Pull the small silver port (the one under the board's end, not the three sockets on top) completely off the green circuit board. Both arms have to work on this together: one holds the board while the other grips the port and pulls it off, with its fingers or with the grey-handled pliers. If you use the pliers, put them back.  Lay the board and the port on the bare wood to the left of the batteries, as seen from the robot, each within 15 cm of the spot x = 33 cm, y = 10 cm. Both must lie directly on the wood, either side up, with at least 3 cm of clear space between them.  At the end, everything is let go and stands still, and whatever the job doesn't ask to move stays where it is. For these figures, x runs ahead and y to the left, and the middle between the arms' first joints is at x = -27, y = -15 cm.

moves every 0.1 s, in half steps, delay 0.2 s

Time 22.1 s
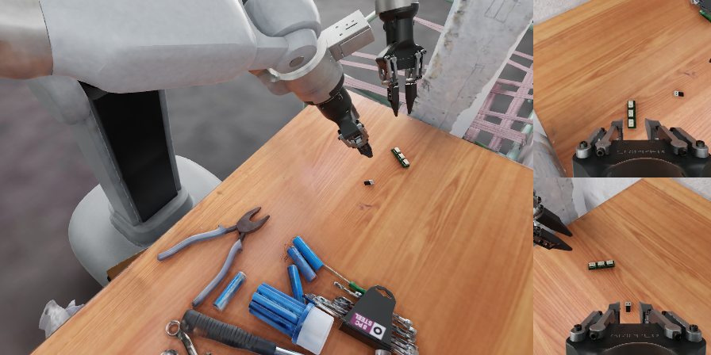C551 R548614357557582509514501401023e436525298 L571614382516582445404500473028e523517500

R499502496
hold
hold
hold
hold
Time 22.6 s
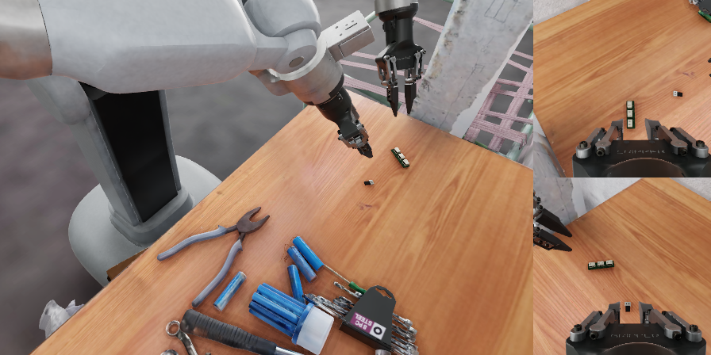C551 R548614357557582509514501401023e436525298 L570614382516582445404500473028e523517500

hold
hold
hold
hold
hold
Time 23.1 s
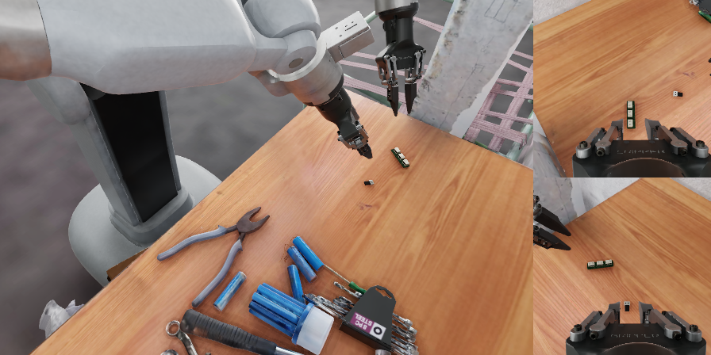C551 R547614356557582508514500401023e435525298 L570614382516582445404500473028e522517500

done
